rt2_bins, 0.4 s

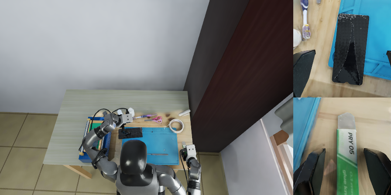R 178 -292 10, 77 15 -62, 17 -98 -2, 42. L 289 76 125, 13 -48 -87, -98 -19 -4, 81. Camera -157 -50 1129, 55 1 -84, 1 -100 0

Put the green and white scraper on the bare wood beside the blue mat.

0 104 123 173 129 131 126 37 128 128 128 128 128 128 0
